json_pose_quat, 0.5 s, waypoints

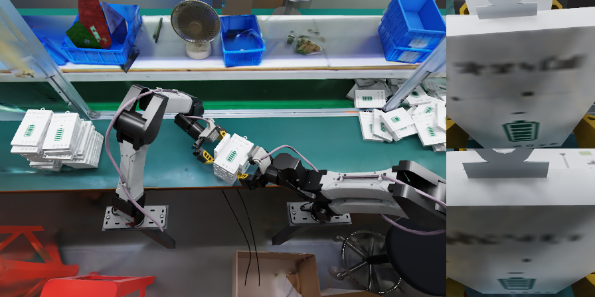R 152 -67 65, 50 72 -48, 82 -57 0, 77. L 210 23 67, -57 -74 -35, -79 61 -1, 78. Camera -194 40 843, 47 -3 -88, -3 -100 2
{"right": {"position": [0.152, -0.067, 0.065], "rotation": [0.236, -0.763, -0.397, -0.452], "gripper": 0.077}, "left": {"position": [0.210, 0.023, 0.067], "rotation": [0.510, 0.361, -0.738, 0.255], "gripper": 0.078}}

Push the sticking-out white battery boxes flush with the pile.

{"right": {"position": [0.158, -0.085, 0.089], "rotation": [0.214, -0.785, -0.359, -0.456], "gripper": 0.060}, "left": {"position": [0.215, 0.053, 0.079], "rotation": [0.462, 0.406, -0.738, 0.279], "gripper": 0.060}}
